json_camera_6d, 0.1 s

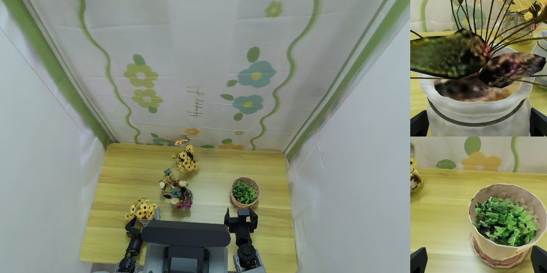R 145 317 1106, -2 -57 82, 100 -1 2, 89. L -286 391 1220, 20 -77 61, 98 19 -8, 84. Camera 1323, 2 -49 -87
{"right": {"position": [0.145, 0.317, 1.106], "rotation": [0.006, -0.824, -0.566, 1.000, -0.006, 0.020], "gripper": 0.089}, "left": {"position": [-0.286, 0.391, 1.220], "rotation": [0.053, -0.615, -0.787, 0.979, 0.189, -0.082], "gripper": 0.084}}

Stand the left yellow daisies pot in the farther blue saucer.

{"right": {"position": [0.145, 0.317, 1.106], "rotation": [0.006, -0.824, -0.566, 1.000, -0.006, 0.020], "gripper": 0.090}, "left": {"position": [-0.284, 0.397, 1.232], "rotation": [0.050, -0.622, -0.781, 0.980, 0.181, -0.081], "gripper": 0.044}}
